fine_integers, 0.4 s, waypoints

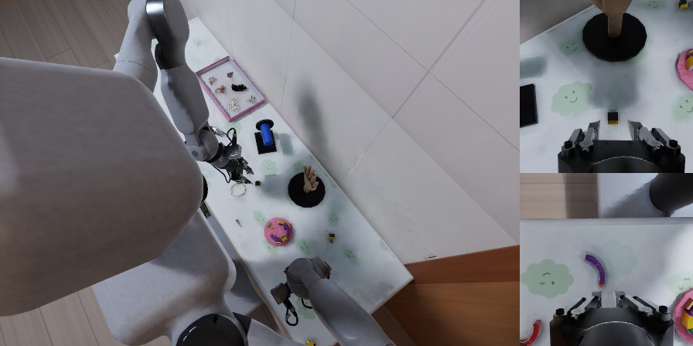R 221 -216 48, 2 1 -100, 0 100 1, 16. L 305 177 65, 39 -31 -87, -62 -78 0, 40. Camera 107 -174 1105, 21 31 -93, 83 -56 0
22143,-21585,4797,67,31169,103,1627,30536,17681,6451,27193,-9511,7245,3952

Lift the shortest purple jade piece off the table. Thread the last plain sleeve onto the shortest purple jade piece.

21002,-22449,4647,888,31313,-67,1547,30537,17697,6439,27197,-9520,7240,4010
